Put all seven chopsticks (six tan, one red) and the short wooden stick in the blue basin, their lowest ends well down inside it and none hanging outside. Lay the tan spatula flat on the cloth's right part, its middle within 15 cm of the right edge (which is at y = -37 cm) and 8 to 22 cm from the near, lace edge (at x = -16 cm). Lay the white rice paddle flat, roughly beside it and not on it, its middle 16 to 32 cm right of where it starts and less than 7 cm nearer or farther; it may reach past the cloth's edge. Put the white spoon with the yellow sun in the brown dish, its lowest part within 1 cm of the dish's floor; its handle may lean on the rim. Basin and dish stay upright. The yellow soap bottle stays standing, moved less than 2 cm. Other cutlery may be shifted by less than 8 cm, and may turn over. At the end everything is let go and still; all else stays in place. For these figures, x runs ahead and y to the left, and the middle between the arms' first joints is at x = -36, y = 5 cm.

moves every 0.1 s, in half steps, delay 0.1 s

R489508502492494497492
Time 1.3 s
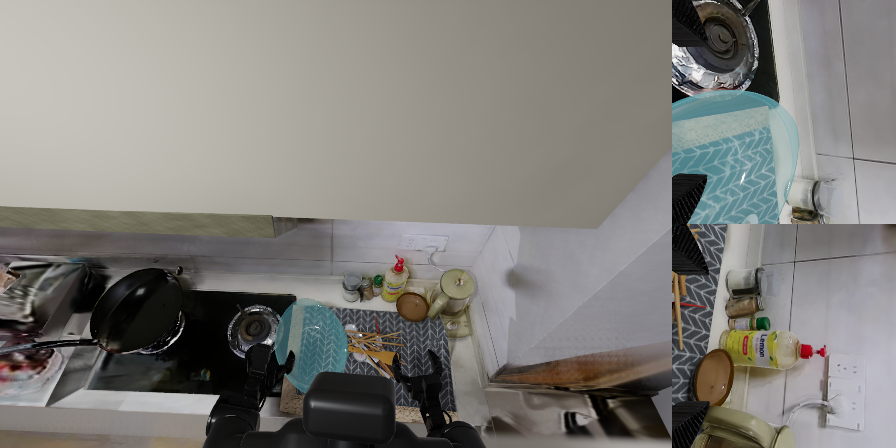C550 R567800368489523597599496512106e582752228 L452804371514557581598503481106e432756238

R476514503486490492492
R464514506479484488482e552494520
R457518506475482487485e559498531
R454516509475478487479
R451516510474480489485
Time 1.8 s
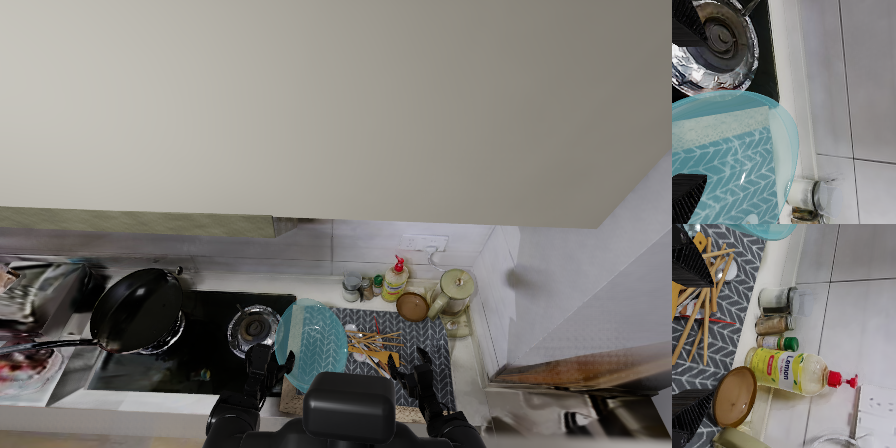C550 R560806369481542589596491525087e589752232 L452804371514557581598503481106e432756238

R455514512475480487479
R452514513475480487485
R455516512475480487479
R452512513476478488485
R454514514475480487479
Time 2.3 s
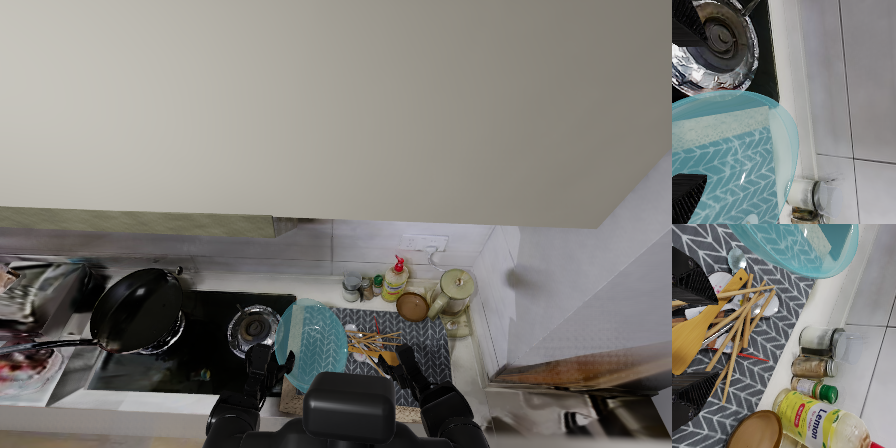C550 R548814369473569567588490546055e595757250 L452804371514557581598503481106e432756238

R455514515476480488485
R469502513487488494490
R478504511489490492485
R475514504484488491487
R471508509487488494491
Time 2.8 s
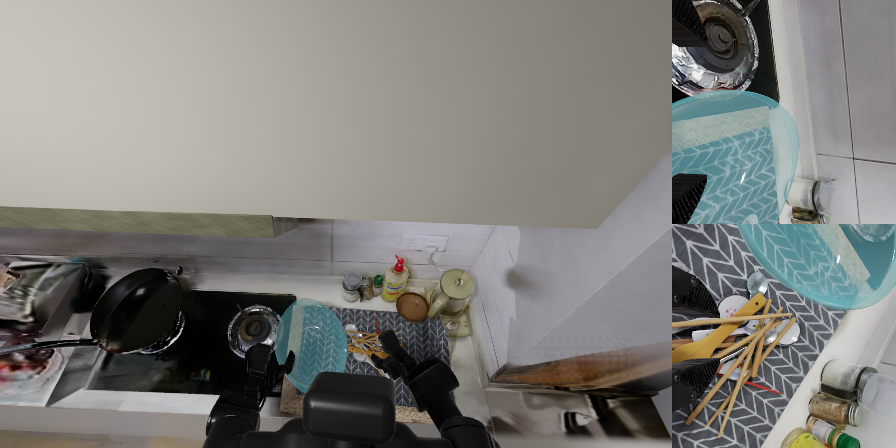C550 R541817370472580552582491557034e595760268 L452804371514557581598503481106e432756238

R480504508491492496500
R482504505492494497490
R485506504492494497490
R483508503492494497493
R487506505492494497500
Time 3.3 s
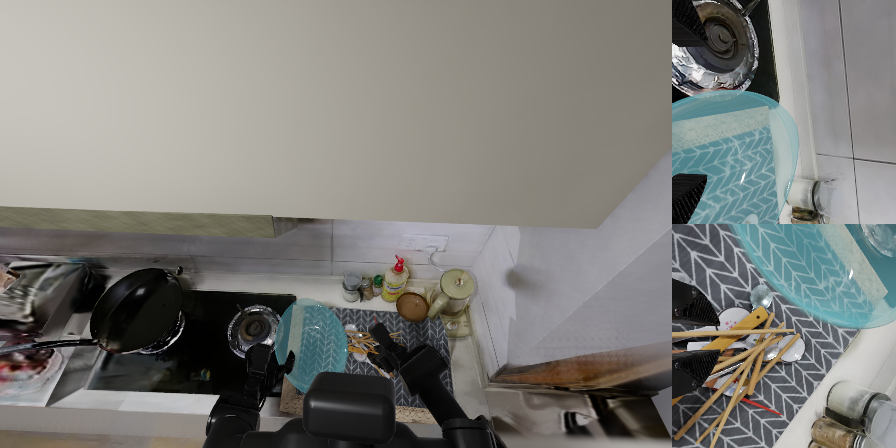C550 R537820371472586543577493563021e593761279 L452804371514557581598503481106e432756238

R486506502491494496500
R490504503495496497500
R490500503
hold
hold
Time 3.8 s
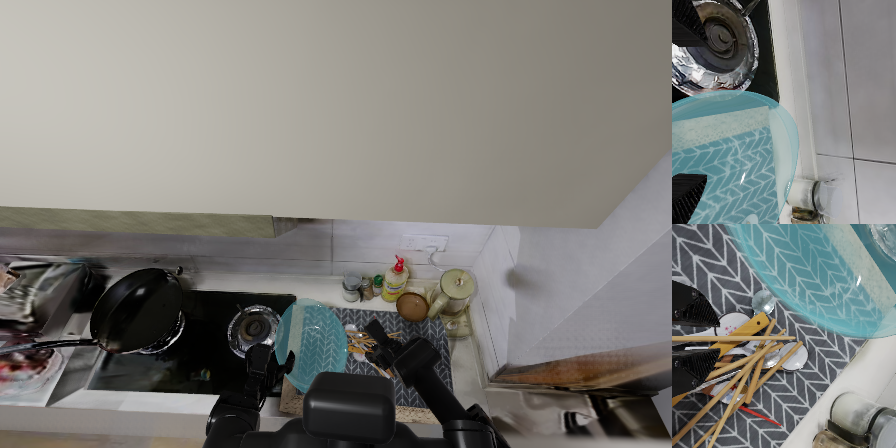C550 R534821372473588538575495566019e592760285 L452804371514557581598503481106e432756238

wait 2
R492516511
R485534521
R480550528
R477556533
R484540523
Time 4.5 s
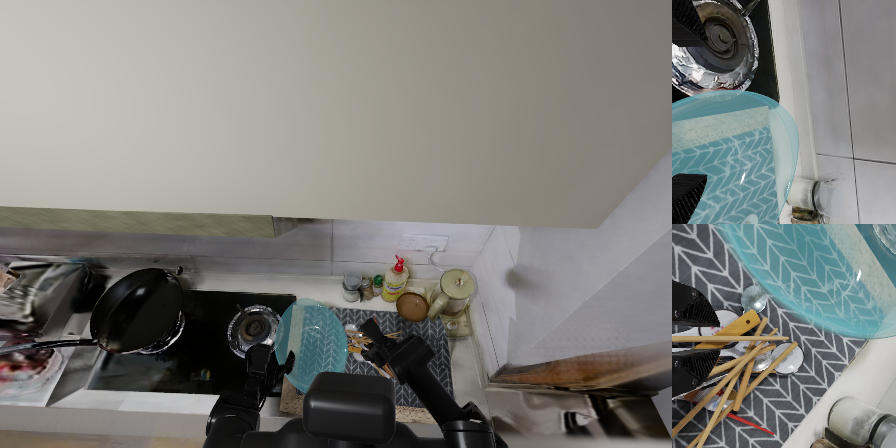C550 R530830377472588538575495566019e589761288 L452804371514557581598503481106e432756238

R490532518
R489534519
R490534515
R492528511
R497514508500498500480
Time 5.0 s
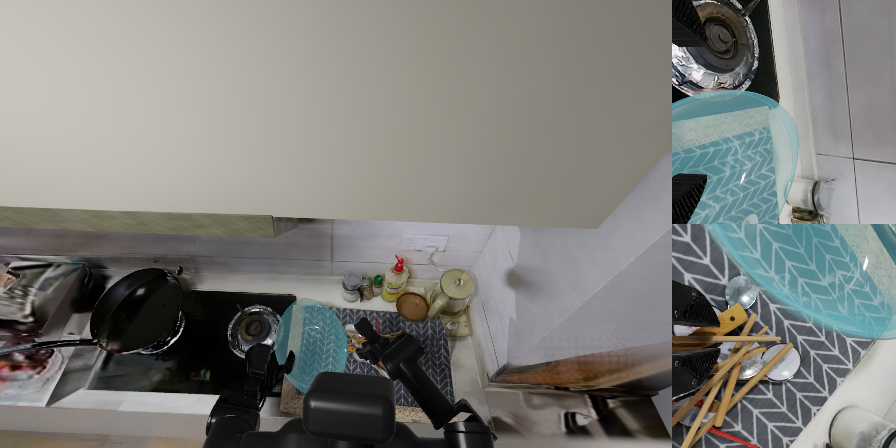C550 R527838381472588538575495566019e585761292 L452804371514557581598503481106e432756238

R499504502500498500480
R502500501500500500488
R504500501500500500495
R504500501500500500495
R502500501500500500495
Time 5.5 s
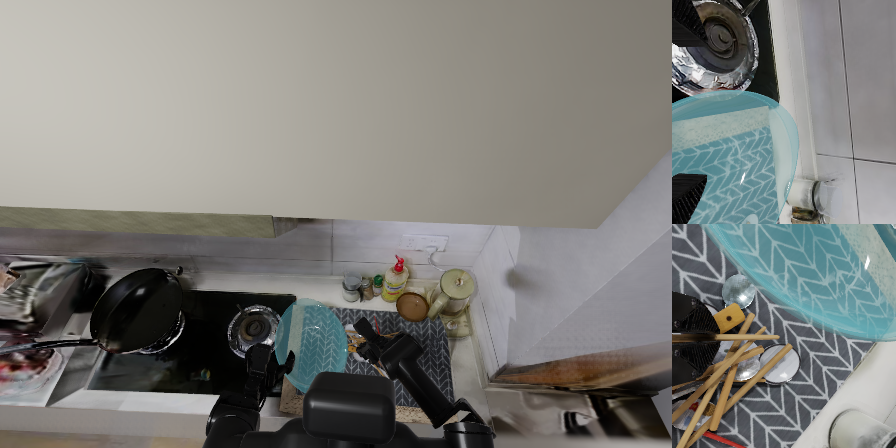C550 R527838382472588538574495567006e584761292 L452804371514557581598503481106e432756238

R502476501
R502450501
R501418506
R501402506
R499404509
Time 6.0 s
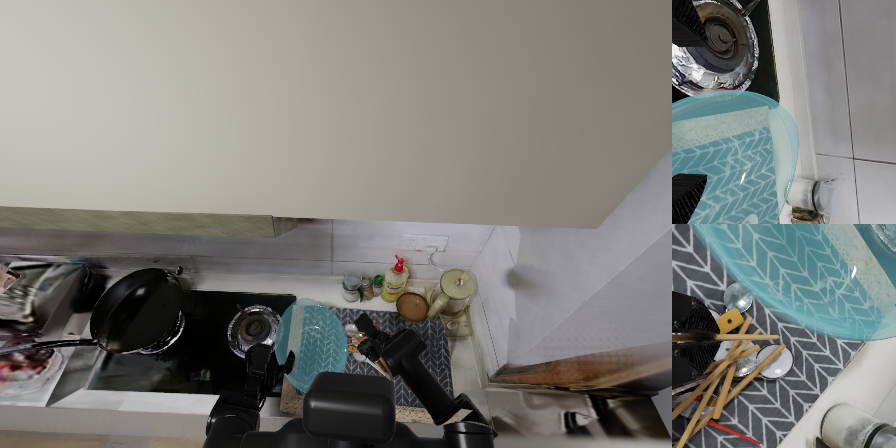C550 R527827380472589537574496567006e585760294 L452804371514557581598503481106e432756238

R500412510
R501450506
R498480506
hold
hold
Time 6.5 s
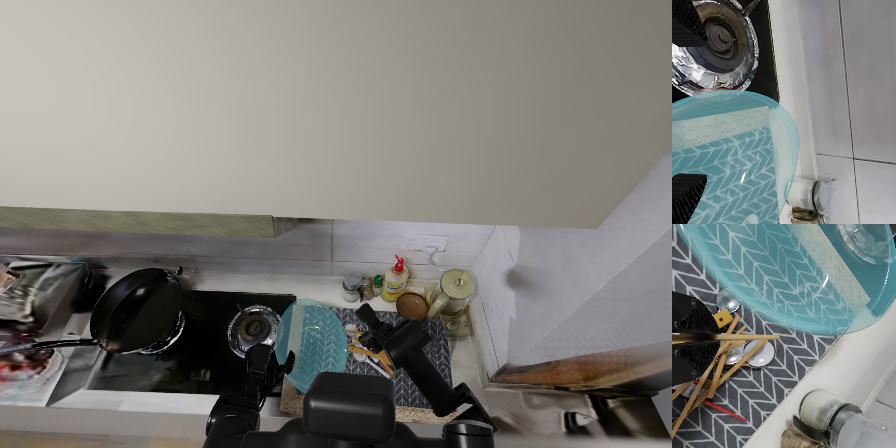C550 R527814382472588538574495567006e588757298 L452804371514557581598503481106e432756238

hold
Re521488512
Re543472525
R513498509e553462532
R515498510e552456534
R510500507e549454534
R510500507e545452534
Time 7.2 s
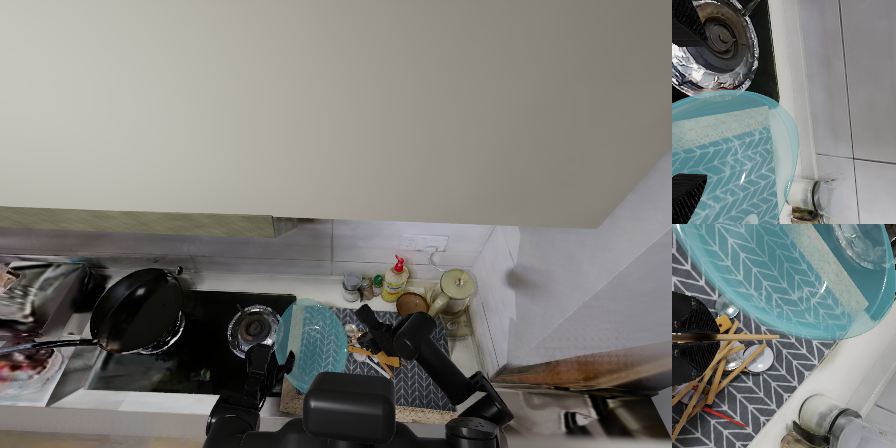C550 R526814381470588537574497567006e597750305 L452804371514557581598503481106e432756238

R508500506e542448534
R509502504e539446535
R511502505e535442534
R509502504e529440535
R511502505e524438536
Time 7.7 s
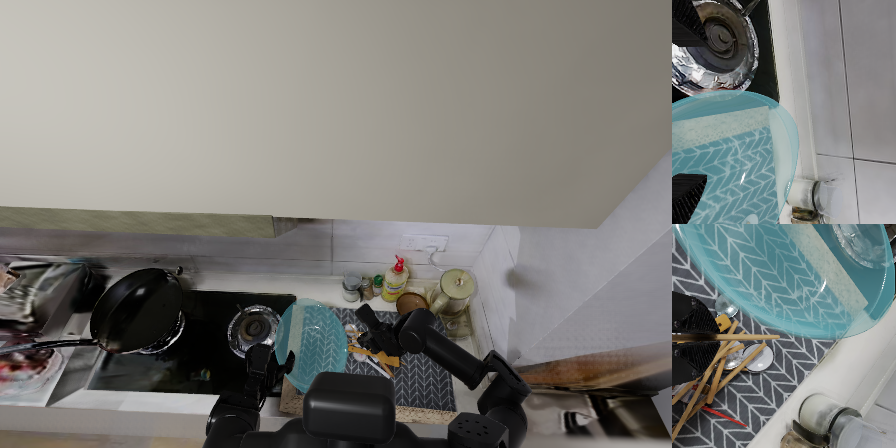C550 R526813381470588537574497567006e606737313 L452804371514557581598503481106e432756238

R511502505e519444533
R511500505
R508500503
hold
hold
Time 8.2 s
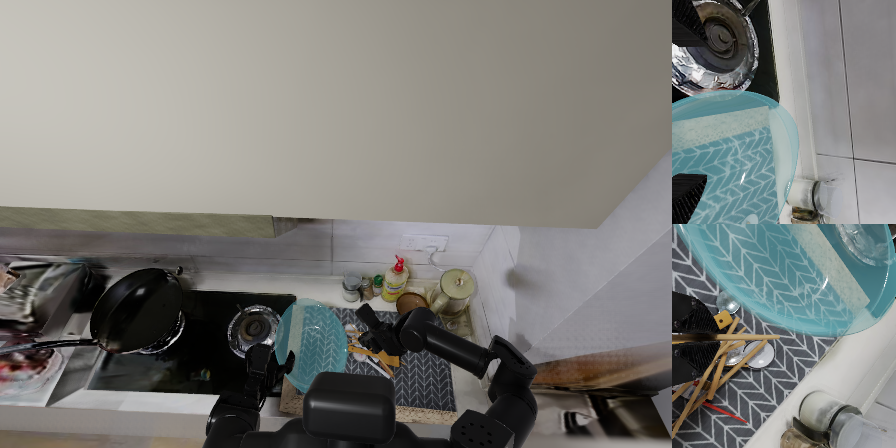C550 R527814381471588538574495567006e608730318 L452804371514557581598503481106e432756238

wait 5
R484500506495508504495
R467500509491516509495
R448498512488524514495
R440500509484528516495
R435500513484528516495
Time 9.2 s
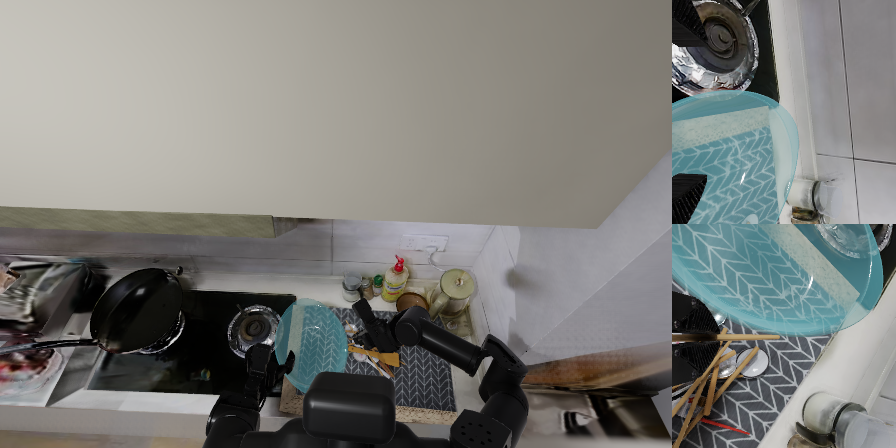C550 R520813383471589535583505556006e603732319 L452804371514557581598503481106e432756238

R436500514484528516495
R435500513483528517495
R438502512483530517495
R438502512481530516495
R436502511481528516495
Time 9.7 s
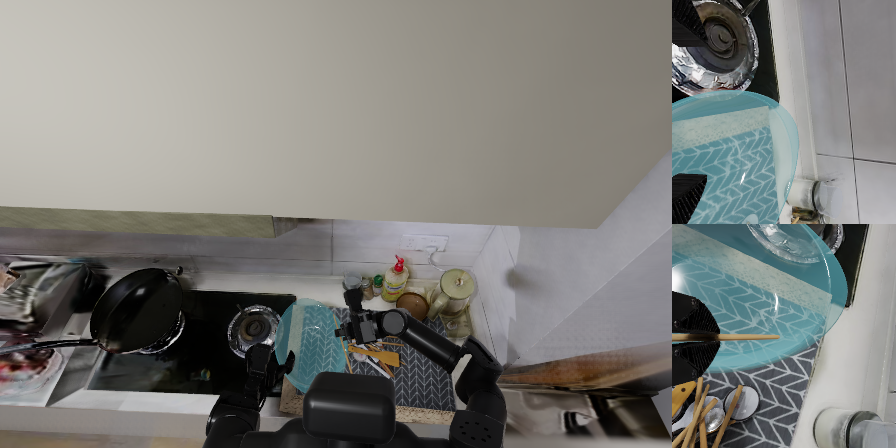C550 R504813387466589530592525530006e591739322 L452804371514557581598503481106e432756238

R435502513484528516495
R436504511484530516495
R441526507484526516495
R448548508485522514495
R470544501490514508495
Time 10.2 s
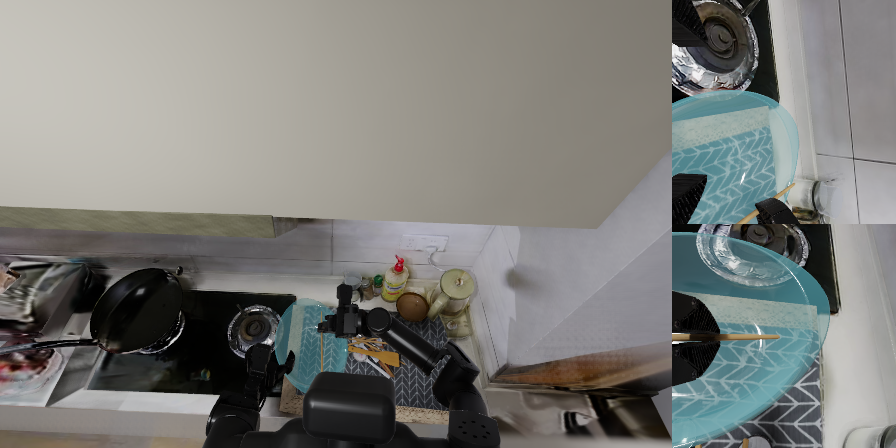C550 R487817391460588526591541500006e578745323 L452804371514557581598503481106e432756238

R487548498496506502495
R496556499
R500560493
R500546493e491496506
R499536494e493494507
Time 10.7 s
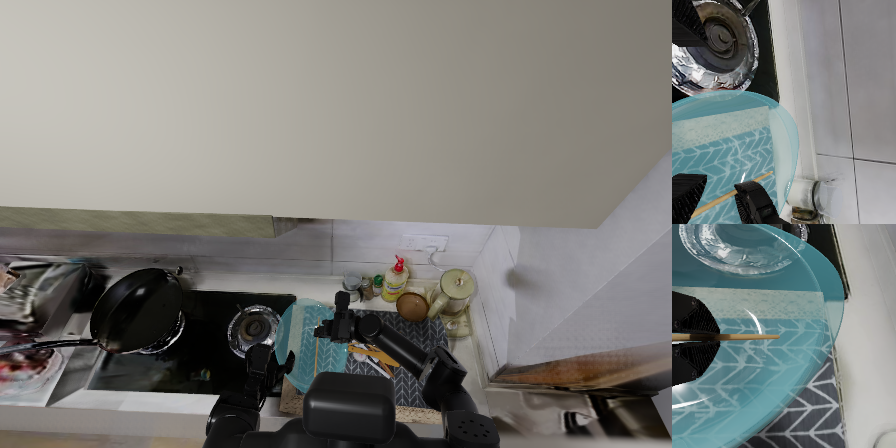C550 R486828391460588526591542497006e572747322 L452804371514557581598503481106e432756238

R501530498
R500524500
R497518500
R497516500
R498514499
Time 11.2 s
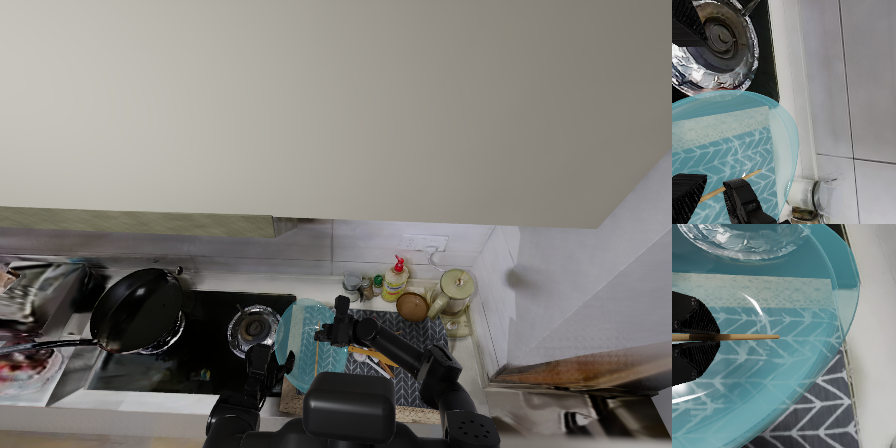C550 R486835391460588526591542497006e570746323 L452804371514557581598503481106e432756238

R498514499
R498514499
R497510498500500500514
R497506498500500500513e500492507
R497502498499500502510e501492508
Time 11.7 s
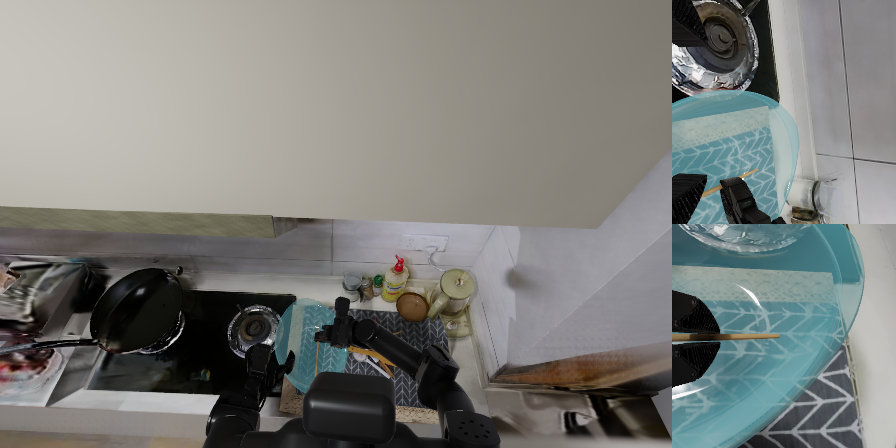C550 R486838390460588526591542497011e568746323 L452804371514557581598503481106e432756238

hold
hold
hold
R504470501
R509438501
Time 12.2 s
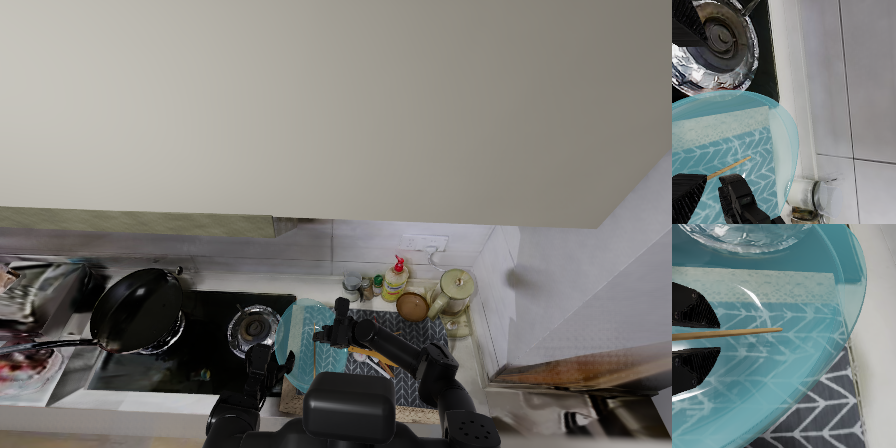C550 R486836390460588525591542496017e571744324 L452804371514557581598503481106e432756238

R513406509503498500500
R516388509503494500500
R529410503505480496500
R542438500509468494500
R548470494510464490500
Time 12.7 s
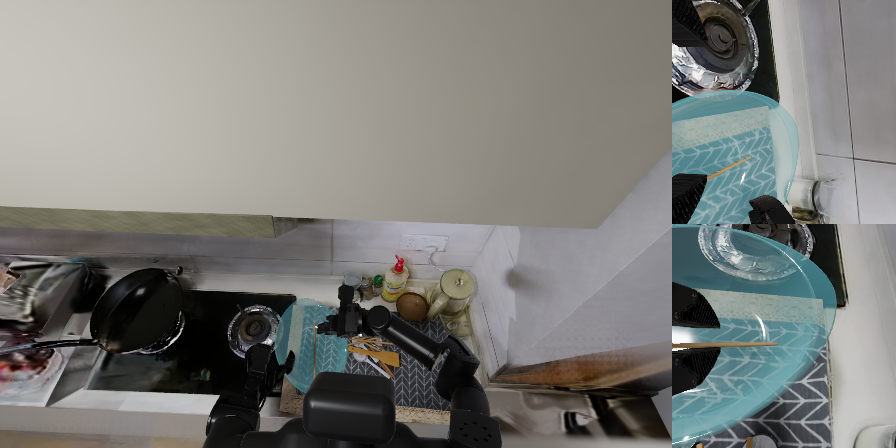C550 R492817390460589523592540506017e580740326 L452804371514557581598503481106e432756238

R546486493508464489500
R543498491506464487500
R546502493508466489500
R545502492508466489500
R544502489506464487500
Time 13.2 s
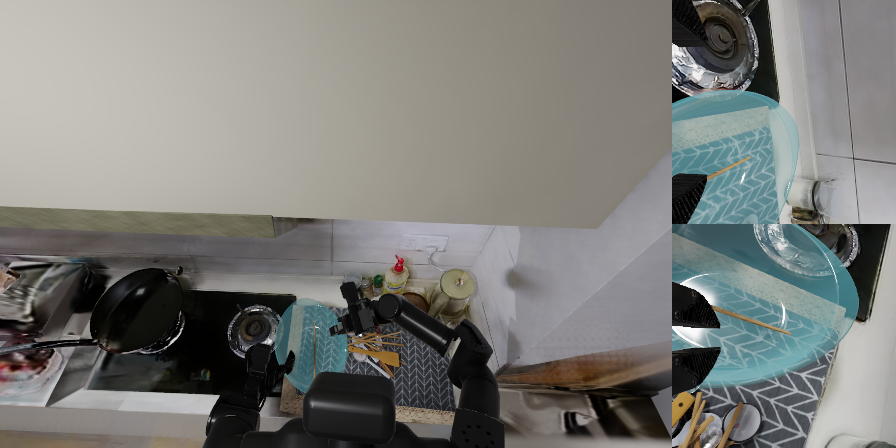C550 R504815387463592515586528542017e587730331 L452804371514557581598503481106e432756238

R541500490508464489500
R543500491508464489500
R544502487506464487500
R542502488508464489500
R542504488508464489500
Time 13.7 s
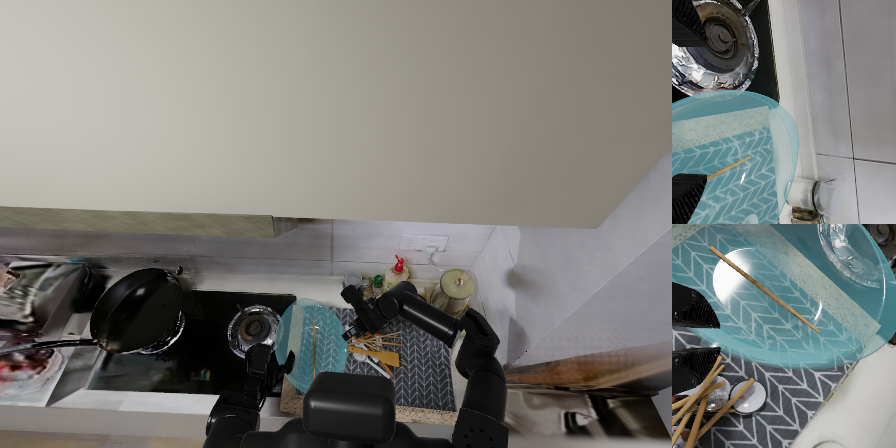C550 R515815384468594510570517570017e591722334 L452804371514557581598503481106e432756238

R544506487506464487500
R542506485506462487500
R544508487506462487500
R538512488507468490507
R531514490506474492507
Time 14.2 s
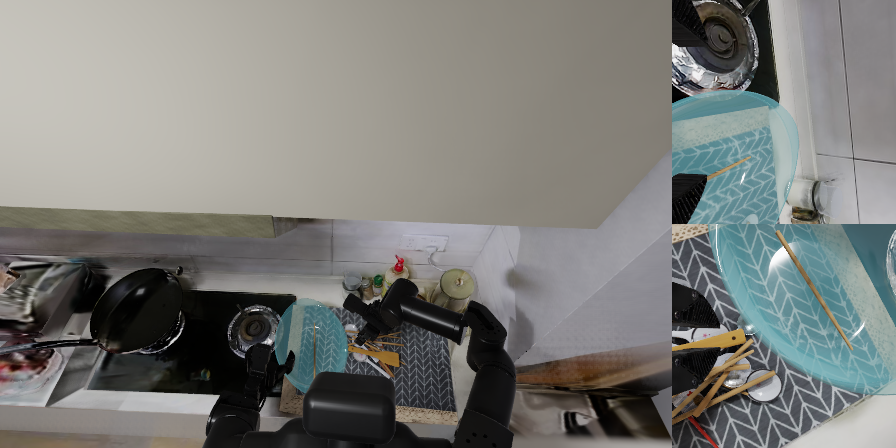C550 R525817381474596506547507588018e594716335 L452804371514557581598503481106e432756238

R525514488503478492505
R516508494502486497500
R512506496502490497505
R512508496502490497505
R509508494502490497500
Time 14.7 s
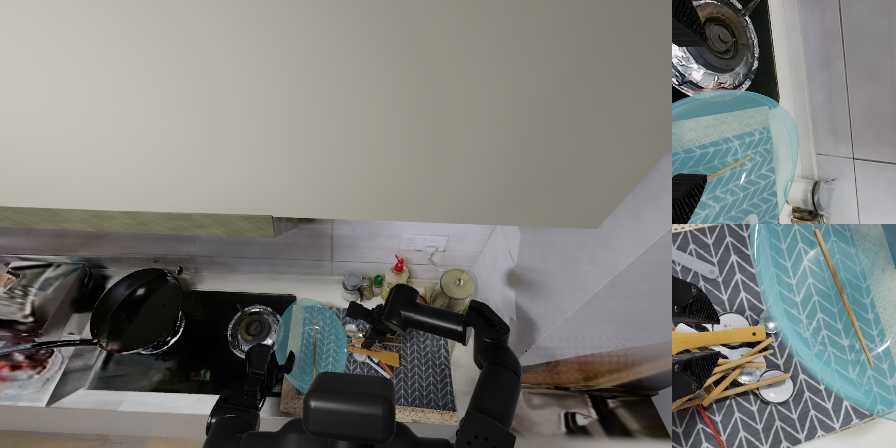C550 R530820380478597506532502595027e597713334 L452804371514557581598503481106e432756238

R513508495502490497500
R511508495501488498500
R510508497501490498500
R507504497
hold
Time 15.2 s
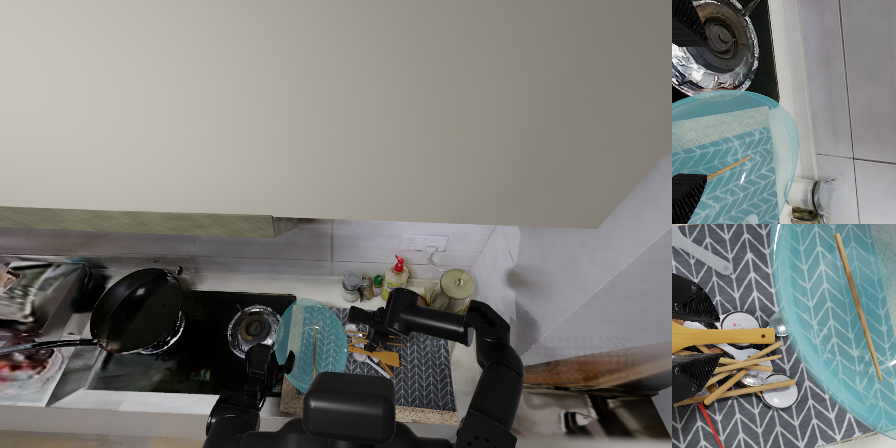C550 R533822379480598505525500597028e597712334 L452804371514557581598503481106e432756238

hold
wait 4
R492530501
R484558501
R490550493
R492552494
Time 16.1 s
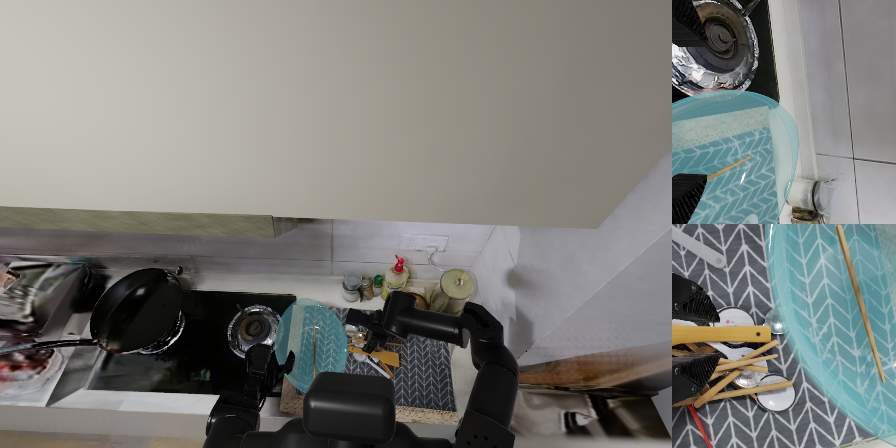C550 R531829379480598505525500597028e594716335 L452804371514557581598503481106e432756238

R486562502
R487554494
R493542493
R494536501
R495524497498500499471
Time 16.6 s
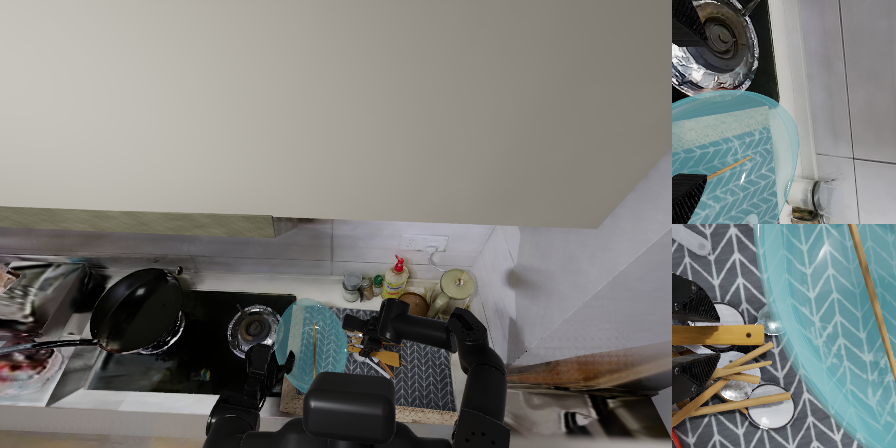C550 R529840380479598506525499597028e589722335 L452804371514557581598503481106e432756238

R499510494498500499471
R498502499500500500480
R498502499500500500480
R500502500500500500480
R503474495
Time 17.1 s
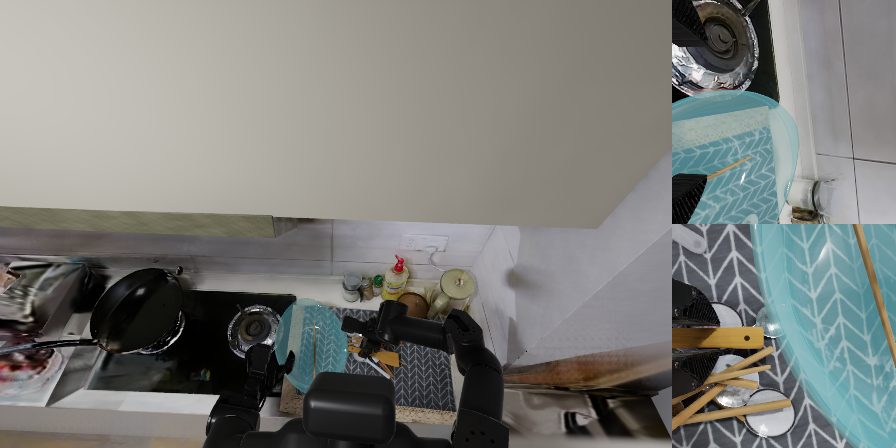C550 R529841380480598505525500597021e589722335 L452804371514557581598503481106e432756238

R508448489
R510426492
R509416494
R504448498
R498480503
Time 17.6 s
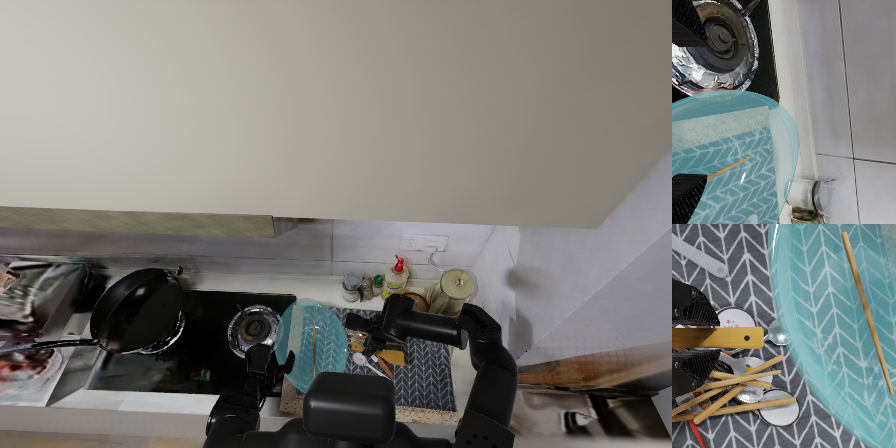C550 R531828377480598505525500597021e595716334 L452804371514557581598503481106e432756238

hold
hold
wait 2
R530504499500510500490
R558508497500522500490
R576512497498526499490
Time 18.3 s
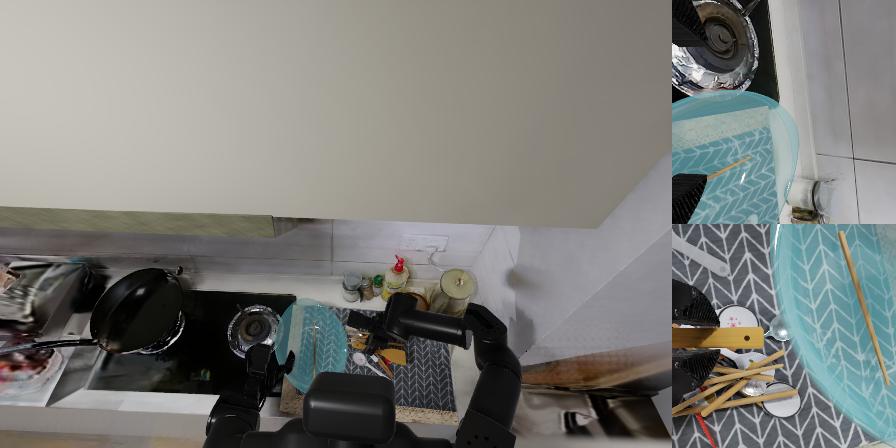C550 R535826377480598507529500596021e598715333 L452804371514557581598503481106e432756238

R569512495498526499490
R570510498500526500490
R569510495499526502490
R572510495500526500490
R571510496500526500490
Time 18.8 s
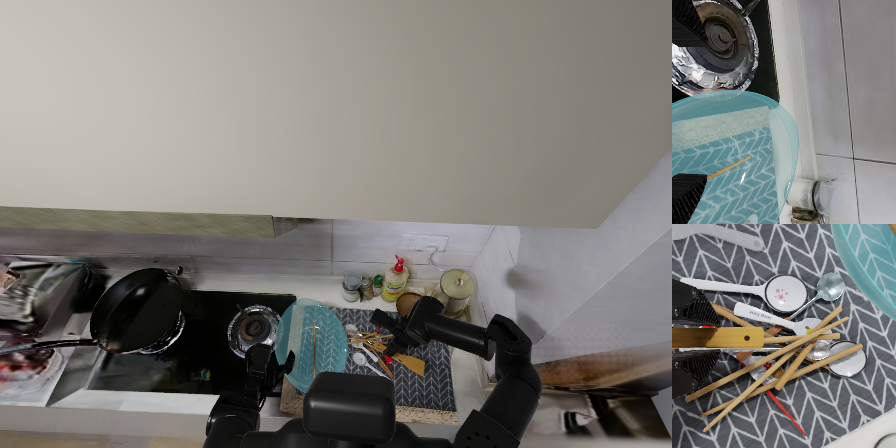C550 R556829376483598511553500585021e610715324 L452804371514557581598503481106e432756238

R569510495500526500490
R570510498500526500490
R572510499500526500490
R574510498500526500490
R573512497500526500490
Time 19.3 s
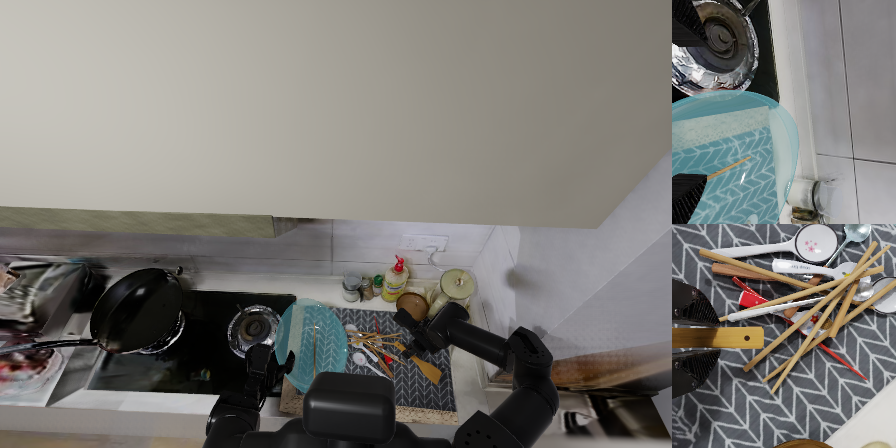C550 R574832375486598515571500570021e617716317 L452804371514557581598503481106e432756238

R573512497500526500490
R561526496500522500490
R548536497500518500490
R535538495500514500490
R526526498500510500490
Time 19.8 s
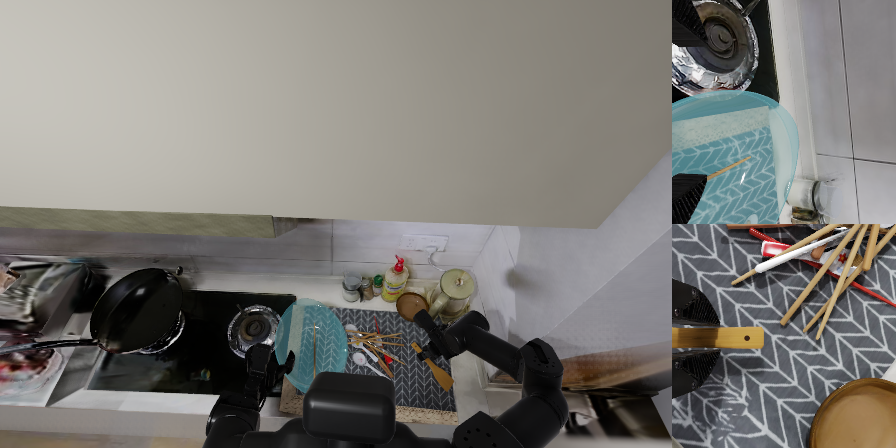C550 R587837375488598517582500557021e621717312 L452804371514557581598503481106e432756238

R511524498
R500524500
R497524498
R500520497
R500518497
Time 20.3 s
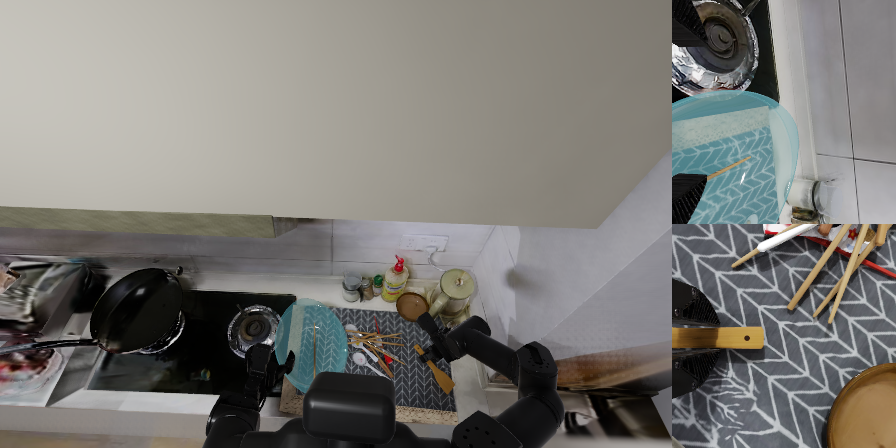C550 R589843375489598518584500554021e619720312 L452804371514557581598503481106e432756238

R498518499
R498518499
R500514497
R500510497500498500514
R498508499500498500514
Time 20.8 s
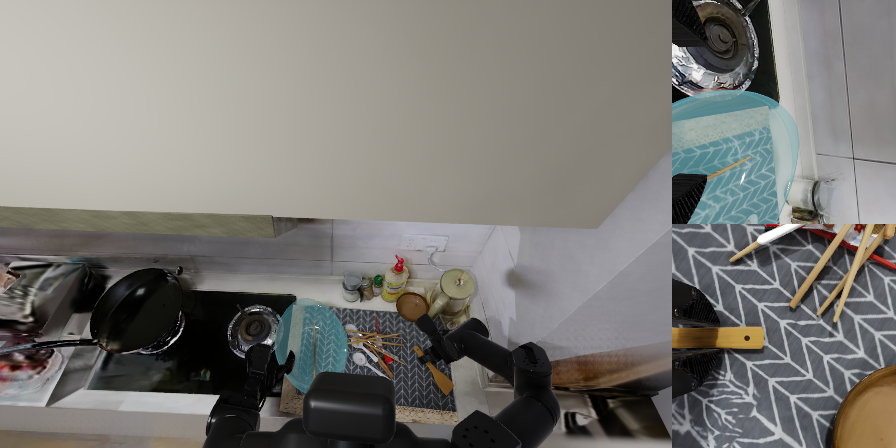C550 R589846375489598518584500554021e618721313 L452804371514557581598503481106e432756238

R497504498500500500512
R497502498500500500505
hold
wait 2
R498474499
R498444499
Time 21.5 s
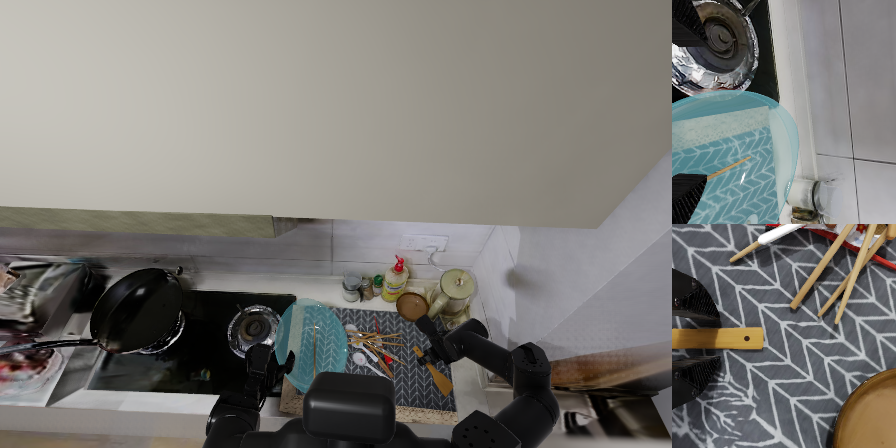C550 R589845374489598517584500555034e619720312 L452804371514557581598503481106e432756238

R490428515505486503500
R479428522509474509500
R475450519510468510500
R474470516510468510500
R472484512509468509500
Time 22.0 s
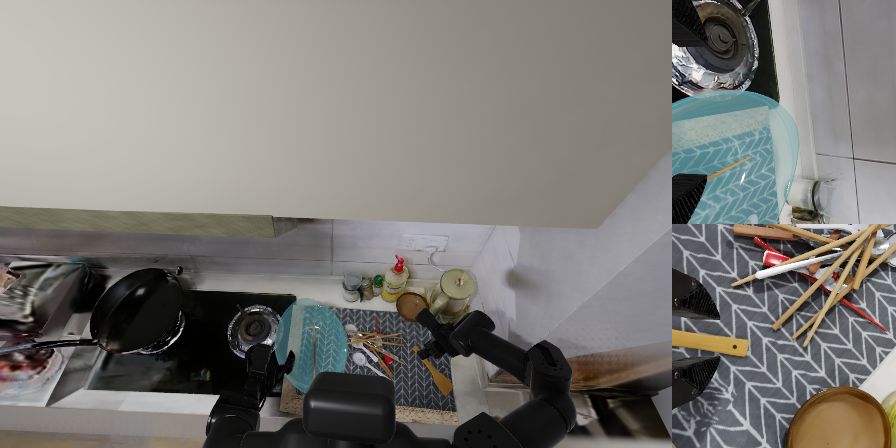C550 R585832377480596520572501569034e623714310 L452804371514557581598503481106e432756238

R475488514509468509500
R475492514509468509495
R479494517509468509495
R477496516510468510494
R477496516511468508500
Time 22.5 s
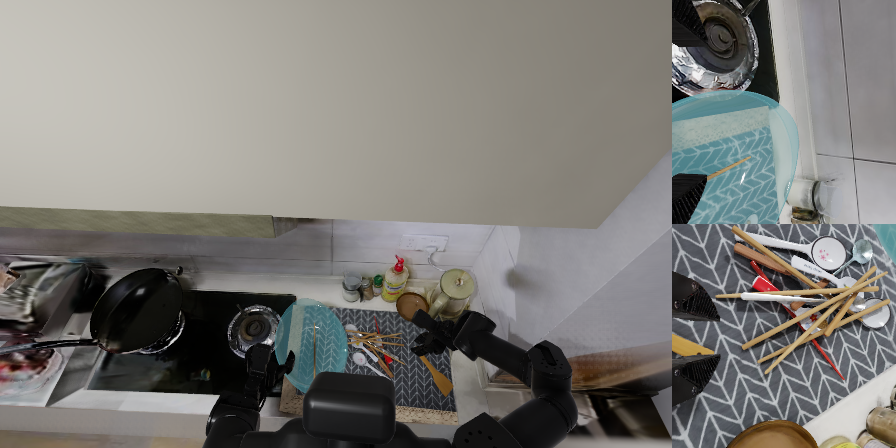C550 R577829382464591519545499589029e623714310 L452804371514557581598503481106e432756238

R476498513509468509500
R475500512507468507500
R489502509505482503500
R491500506505484503500
R487500505504480505500
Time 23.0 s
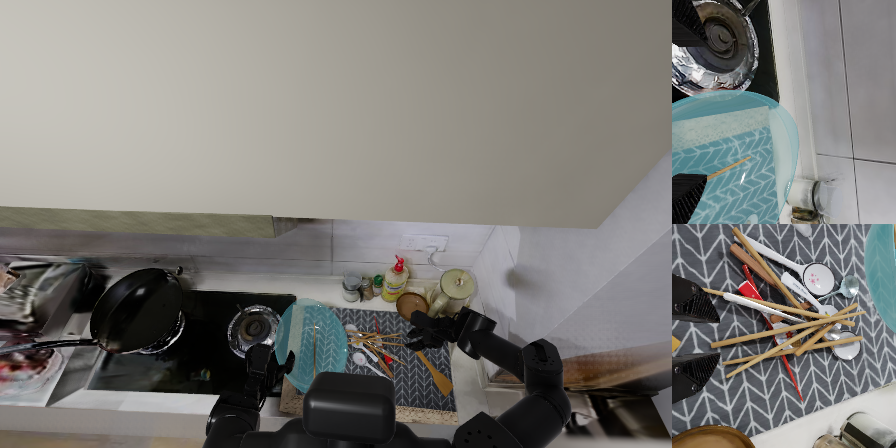C550 R572828384455588516522494597027e621715312 L452804371514557581598503481106e432756238

R485500507504482505500
R492502504503488502500
R495502504503488502500
R489500505504486505500
R488500506504486505500
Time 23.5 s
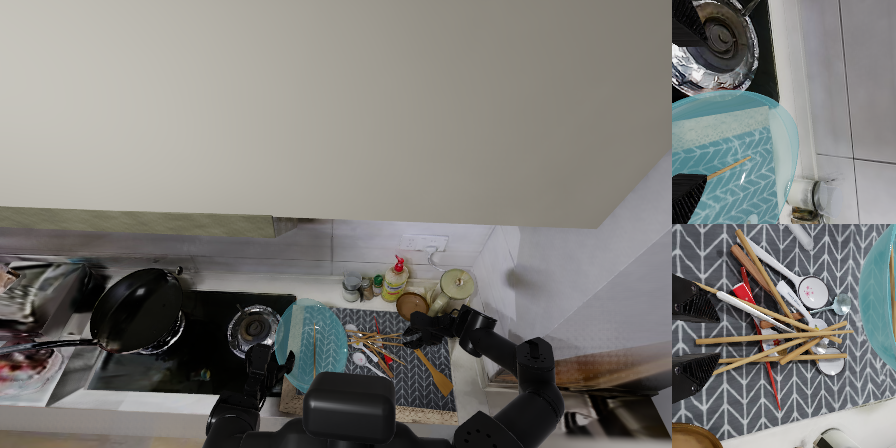C550 R568827386449585512509491599027e619717314 L452804371514557581598503481106e432756238

R494502505503490502500
R497500505
hold
hold
hold
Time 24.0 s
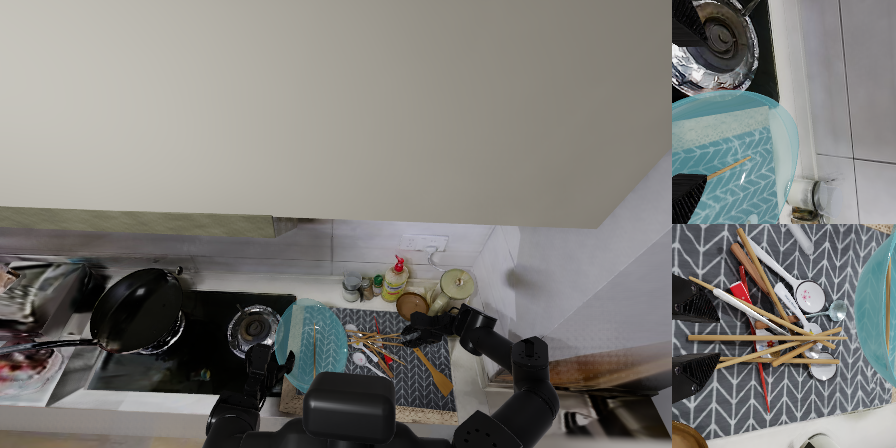C550 R568827386447584511505490599027e616720316 L452804371514557581598503481106e432756238

R483526503500500500495
R468550507500500500495
R473542500
R477542501
R473552508
R472544502
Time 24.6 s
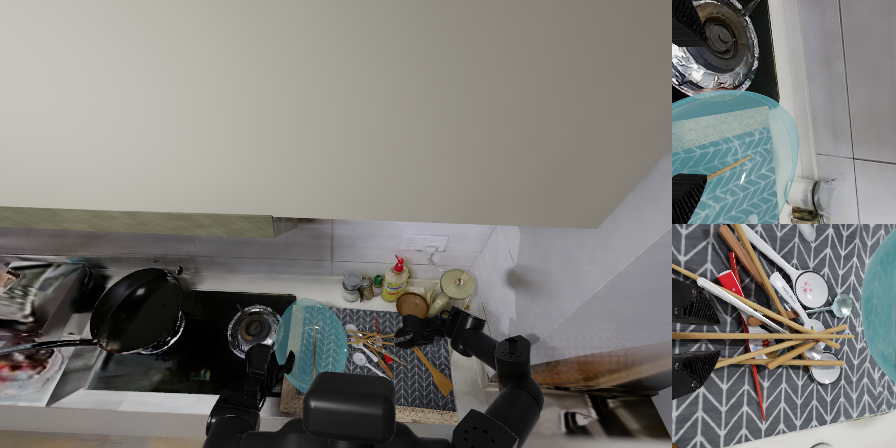C550 R560838388447584511504489599023e609726319 L452804371514557581598503481106e432756238

R483534500
R487530505
R489520502500502500477
R496506499500502500477
R503500502500502500486
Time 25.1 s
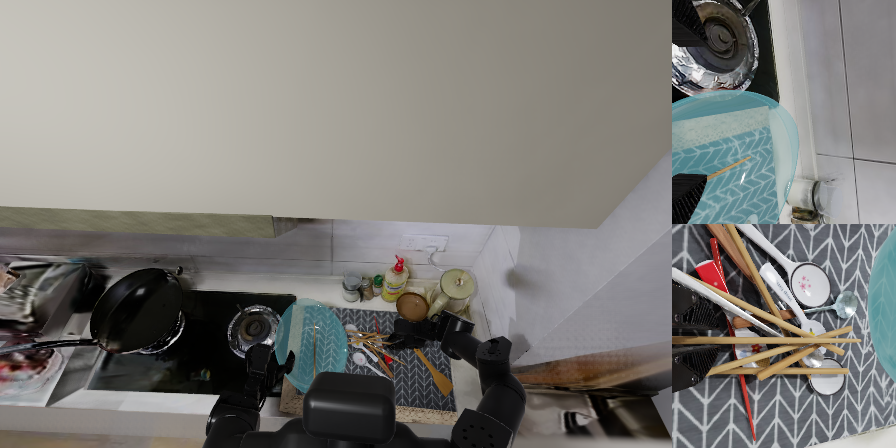C550 R557844388447584511505490599010e602731321 L452804371514557581598503481106e432756238

R502500501500500500494
R502500501500500500494
R500500500500500500494
R500474500
R500448500
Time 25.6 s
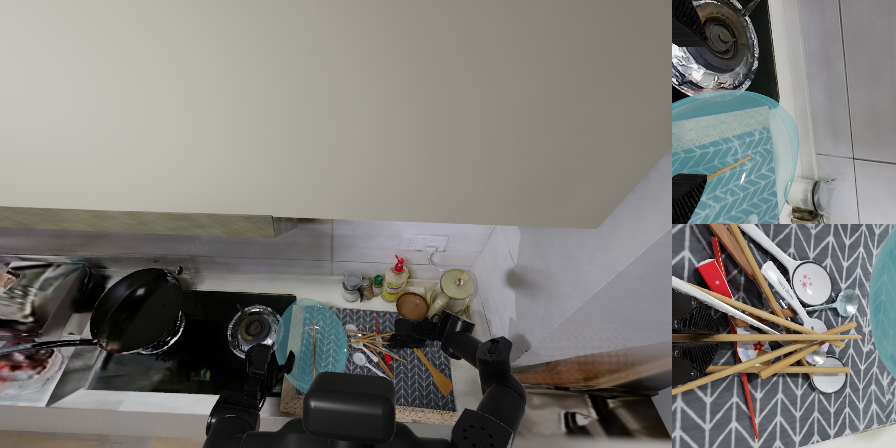C550 R557843387448585511505491599007e605729320 L452804371514557581598503481106e432756238

R500418507
R498402506
R497404505
R498412503
R499450502
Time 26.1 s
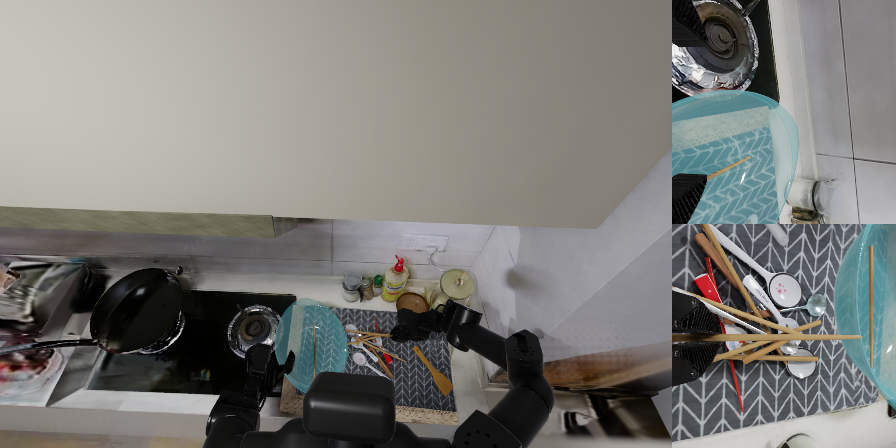C550 R557824388448585511505490599007e615718318 L452804371514557581598503481106e432756238

R500482503
hold
hold
hold
R479500492496510499494
R455498488493518500494
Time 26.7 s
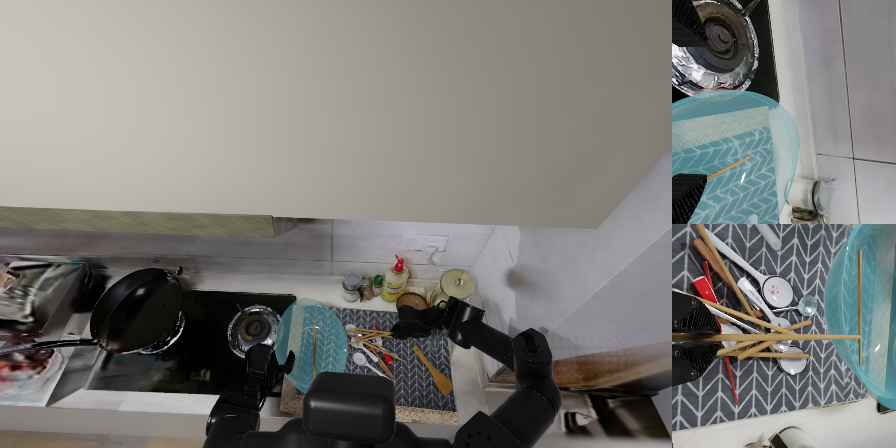C550 R556820388449585512509491599007e617714318 L452804371514557581598503481106e432756238

R432492482493520500494
R427490483491522499494
R433490485493518500494
R434490486494518501494
R433492485493522500494
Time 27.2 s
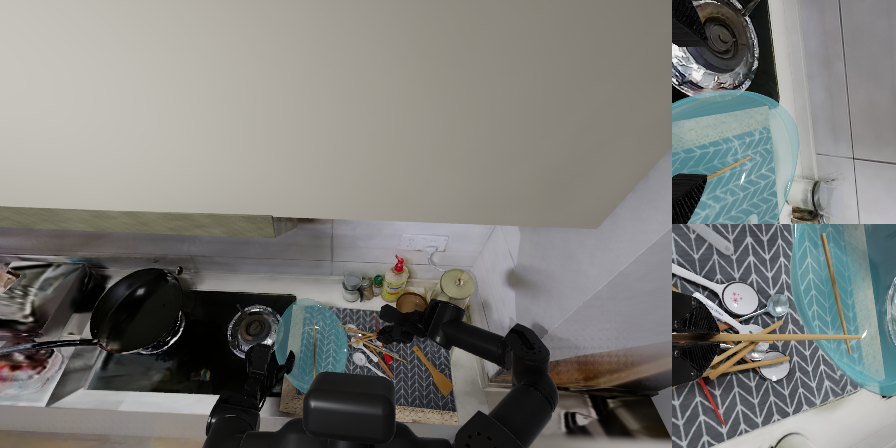C550 R541819384453586516529498596007e615715320 L452804371514557581598503481106e432756238

R435494481493518500494
R435492481492518501494
R432494482490522500494
R435494484493518500494
R435494484493520500494
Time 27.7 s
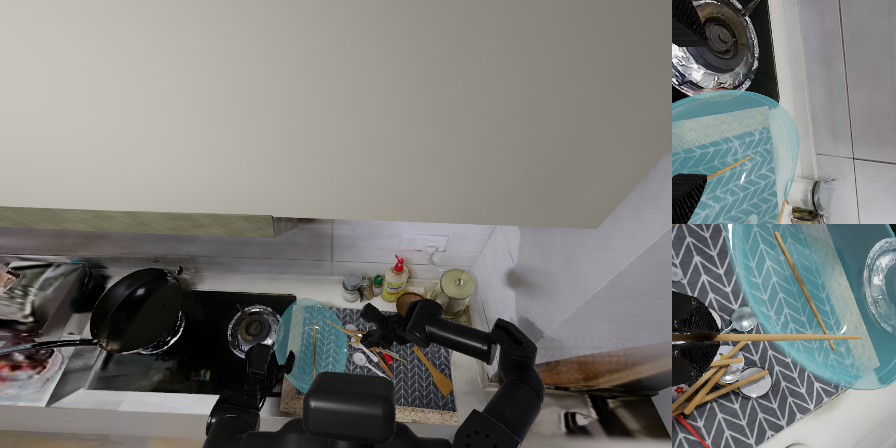C550 R525818380456588518547505588007e608718324 L452804371514557581598503481106e432756238

R434496483491524499494
R435494484492518501494
R437494485492520501494
R437496485491524499494
R438496484493520500494
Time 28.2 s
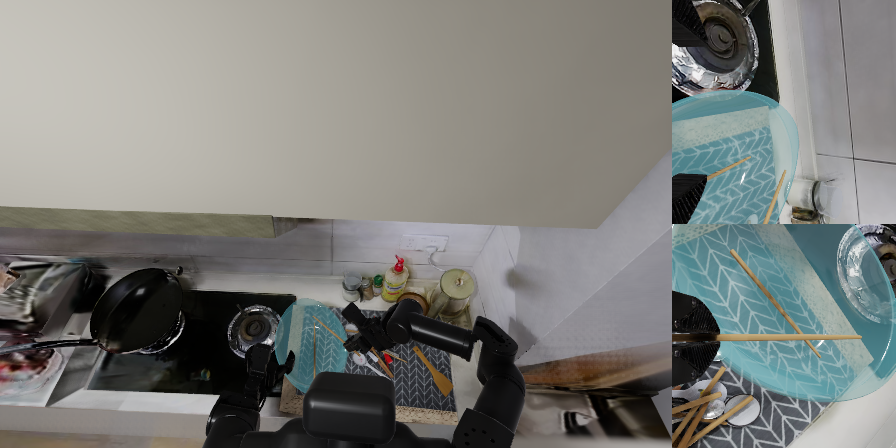C550 R509817375462590520565511575007e599724328 L452804371514557581598503481106e432756238

R440496485492520501494
R434498483490524500494
R437496485493520500494
R443514484493518500494
R443532487490522500494
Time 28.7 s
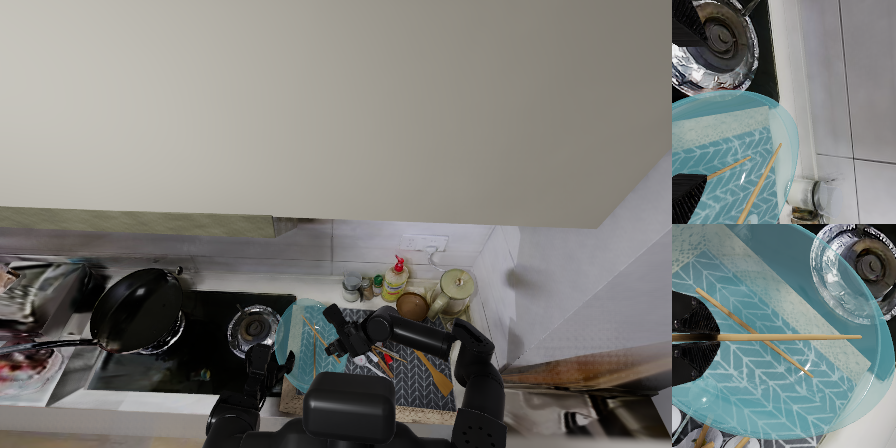C550 R496816372466592521577515562007e588730330 L452804371514557581598503481106e432756238

R451534483492518501494
R475544490496508499494
R492554497
R500556497
R499544494
